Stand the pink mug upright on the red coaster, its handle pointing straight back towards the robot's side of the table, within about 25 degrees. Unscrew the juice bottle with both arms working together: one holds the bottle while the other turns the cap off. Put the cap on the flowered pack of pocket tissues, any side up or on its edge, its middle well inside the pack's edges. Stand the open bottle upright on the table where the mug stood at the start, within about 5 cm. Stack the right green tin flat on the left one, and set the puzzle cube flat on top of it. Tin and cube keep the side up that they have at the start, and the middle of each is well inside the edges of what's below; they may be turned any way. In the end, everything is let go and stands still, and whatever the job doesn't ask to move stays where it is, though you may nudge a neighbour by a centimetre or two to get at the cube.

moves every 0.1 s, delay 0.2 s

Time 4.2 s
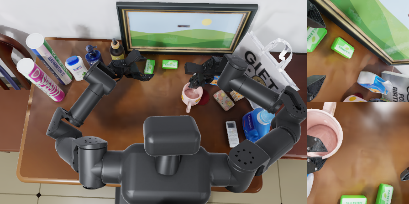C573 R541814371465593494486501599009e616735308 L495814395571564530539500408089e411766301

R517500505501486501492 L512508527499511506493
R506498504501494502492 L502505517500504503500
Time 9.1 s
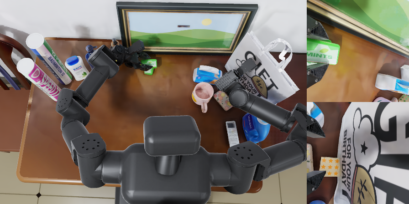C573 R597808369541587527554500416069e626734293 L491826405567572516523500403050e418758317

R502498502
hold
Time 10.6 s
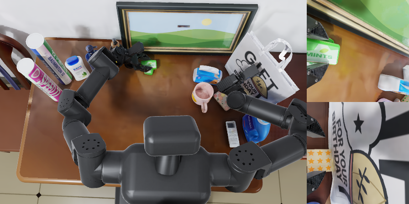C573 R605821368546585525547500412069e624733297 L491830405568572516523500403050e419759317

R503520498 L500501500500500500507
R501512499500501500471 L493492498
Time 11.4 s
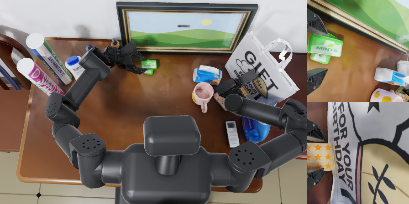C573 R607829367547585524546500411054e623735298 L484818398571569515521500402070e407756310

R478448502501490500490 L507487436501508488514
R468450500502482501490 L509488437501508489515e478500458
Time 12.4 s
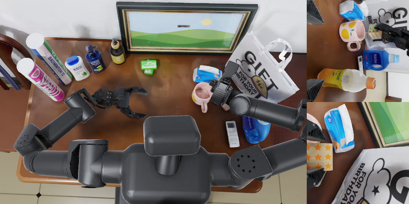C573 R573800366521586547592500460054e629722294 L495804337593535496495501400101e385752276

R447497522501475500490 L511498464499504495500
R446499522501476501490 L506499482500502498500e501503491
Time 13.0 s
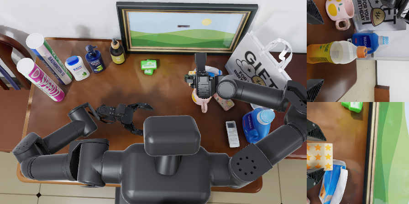C573 R541800378493586551599500513054e617722311 L500802320596526489488500401101e384752270

R442510524501482500490
R444512522501483500490
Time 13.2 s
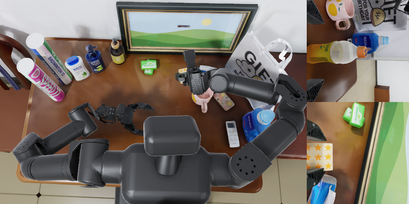C573 R529803382485586549596500528054e611723317 L500802320596526489488500401101e384752270

R445512521501483500490e456510523
R457508517501487500490e464510516
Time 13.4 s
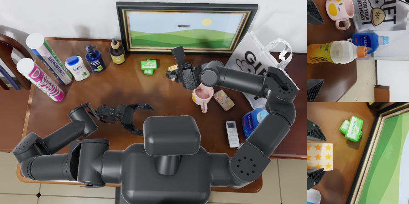C573 R517805387479586547592501540054e602723323 L500802319596526489488501401101e384752270

R467506511500492501490
R484503506500496500490
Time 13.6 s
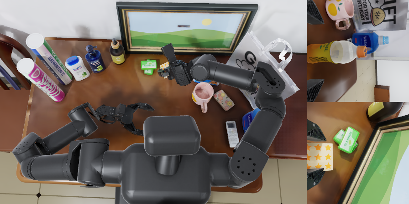C573 R508807391474585545586500551054e594725328 L500802319596526489488501401101e384752270

R494500503
R499499502
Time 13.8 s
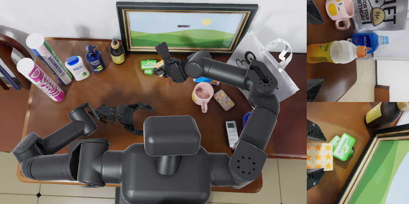C573 R502809393471585543584500555054e590726330 L500802319596526489488501401101e384752270

R499499501
hold
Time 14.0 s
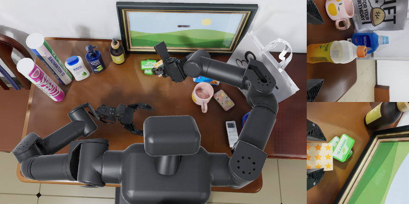C573 R502809393471586543583500555054e589726330 L500802319596526489488501401101e384752270

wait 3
R490502507 L510502499
R481504514 L519505498
R469509524 L533507497
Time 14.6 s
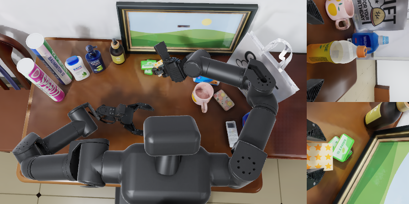C573 R501809394471585543583500555054e588726331 L501803319596527489488501401101e385752270

R461513532 L541509497
R469518525 L539507497
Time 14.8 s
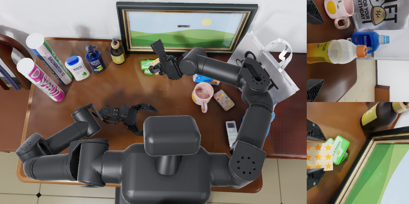C573 R496810398471585543583500555054e582726332 L506804319596527489488500401101e387756270

R482523515 L532506498
R496521506e486515497 L525506499
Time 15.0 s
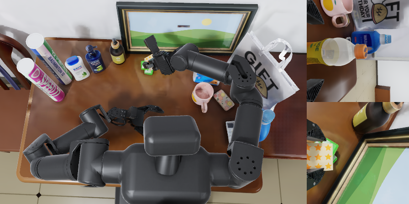C573 R489812404470585543583500556054e572727334 L514806318596527489488500401101e391761270

R499514500e495513497 L523506498
R499506499499501501525 L513504500499500500460
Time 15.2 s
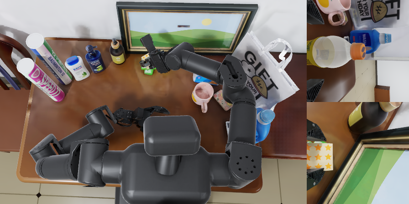C573 R486817407471585544583500556054e567729335 L520807317596526489488501401101e395765271

R500504499499500500525 L506502500499500500460
R500503498500500500521 L500502501500500500460
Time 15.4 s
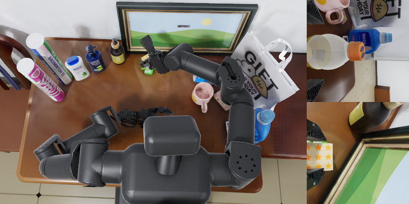C573 R486818407471585544583500555056e566731334 L524808316596526489488500401099e397768271

R500501499500500500508 L500501501500500500474
R503492495 L500501501500500500484
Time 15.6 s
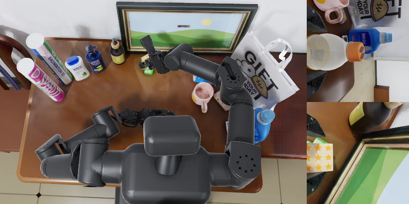C573 R486819407471585544583500555073e566731334 L525808316596526488488500401073e398768272

R506483492 L500501501500500500484
R511464486500497500500 L501492509500499500484
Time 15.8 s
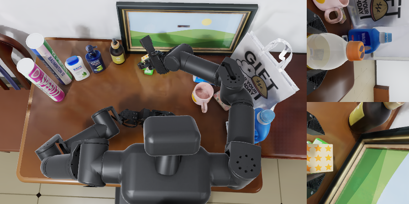C573 R486818406471585544583500556078e566731334 L525808316596526488488500401068e398768272

R515452480500494500500 L503483517
R520452479499485498500 L507483541501495500490
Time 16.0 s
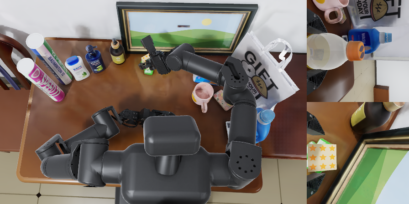C573 R488814404471586543583500556078e570729334 L525808317596526488488500401068e398768272

R522458477498477497500e531472497 L512487559502493499490
R525460479499475496493e529472495 L513493570502491499490e531519523
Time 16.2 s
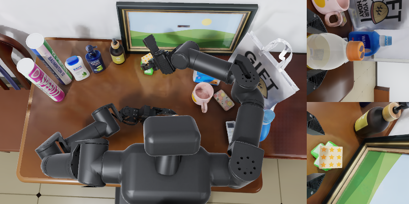C573 R491806399469586539579500562078e577724334 L525806321596527490490499401068e399769274

R524462478499475497493 L513494573501491499490e534518526
R525464477499475495491 L511497563501492499490
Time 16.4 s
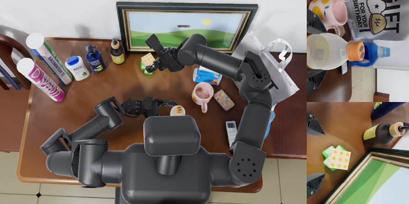C573 R495798393465588531566500575077e583718333 L528805333596527495495499400068e404772279

R528466475499476493494 L508500553501494499490
R530470472498477490493 L505508531501497499490
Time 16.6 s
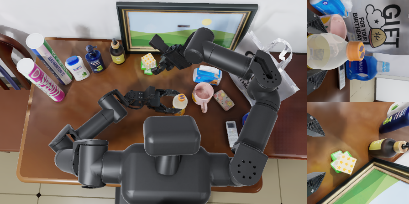C573 R500791388461589523551500586072e588712332 L531805347596527501501499400068e411775283

R532473471498478488495 L503512516
R533477469499480486493 L501509504
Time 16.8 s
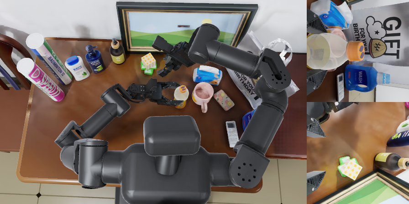C573 R505785382463592514535500594068e591706330 L532806356596526505505500400068e415776287

R535480468499482484495 L501501501
R535485467499485482494
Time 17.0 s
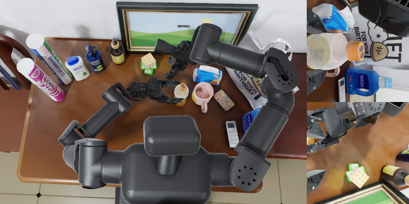C573 R511780375469595506520500598065e593698328 L533808358596526505506500400068e417777288

R535488468500487481500
R527492474500489485500
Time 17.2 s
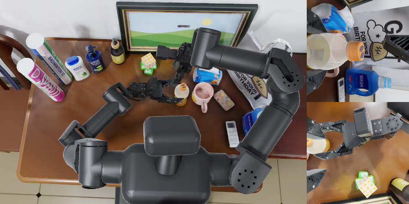C573 R518777368480598502508500600062e594692326 L533808358597525505505500400068e418777288

R520494482500492489500
R511498491500497494500
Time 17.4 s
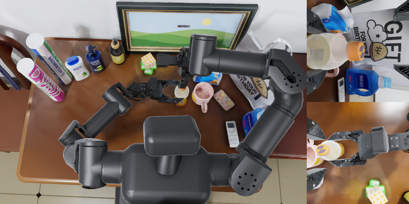C573 R524775361492600499499500600059e593686325 L533808358597525505505501400068e418777288

R503499497
hold
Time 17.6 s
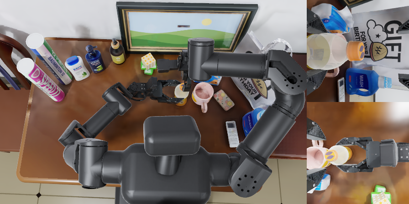C573 R528774358499600499495501600059e592683324 L533808358597525505505501400068e418777288

hold
hold
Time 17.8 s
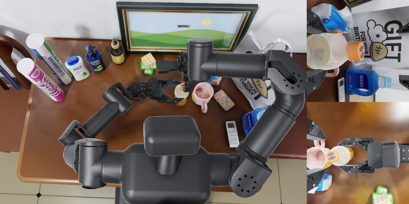C573 R528774358500600499495501600059e592682324 L533808358597525505505501400068e418777288

R500510500
R499519500
R499531498
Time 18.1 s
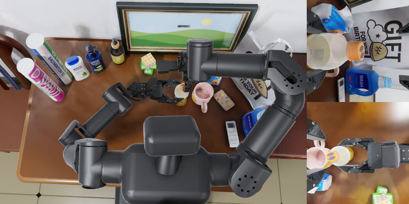C573 R528774358500600500495500600059e592683324 L533808358597525505505501400068e418777288

R499536498
R500532498
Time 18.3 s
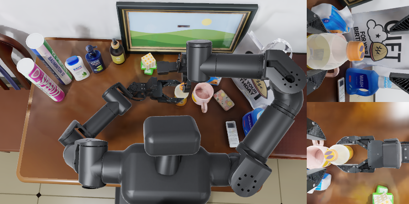C573 R528778359500600500494500600059e591685325 L533808358597525505505501400068e418777288

R500525498
R500514499500500500460e497502502
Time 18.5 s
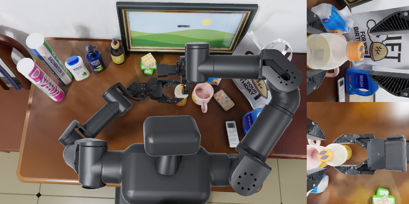C573 R528785358500600500494500600059e591689327 L533808358597525505505501400068e418777288

R500508499500500500460e497496500
R501502501500500500466
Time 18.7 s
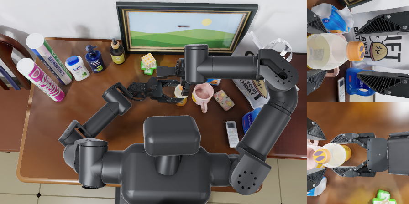C573 R528789358500600499494501600054e590691328 L533808358597525505505501400068e418777288

R501501500500500500484
R501501500500493500484
